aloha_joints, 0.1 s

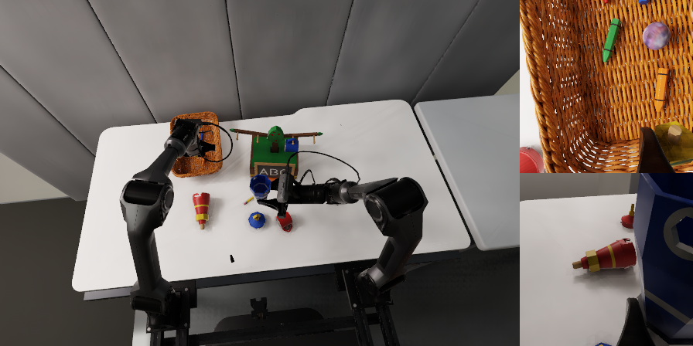R joints 20 107 -37 -66 -55 23, 279 -7 153, 23 91 -34, 97 -24 0, 43. L joints -14 121 -98 14 53 -17, 480 213 110, 27 8 -96, -6 -99 -10, 25. Camera -80 21 982, 47 -3 -88, -9 -100 -1
[-0.236, 2.107, -1.706, 0.236, 0.923, -0.288, 0.25, 0.349, 1.860, -0.639, -1.153, -0.967, 0.397, 0.43]

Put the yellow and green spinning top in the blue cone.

[-0.375, 1.964, -1.650, 0.227, 0.982, -0.014, 0.11, 0.370, 1.885, -0.660, -1.142, -0.962, 0.391, 0.30]
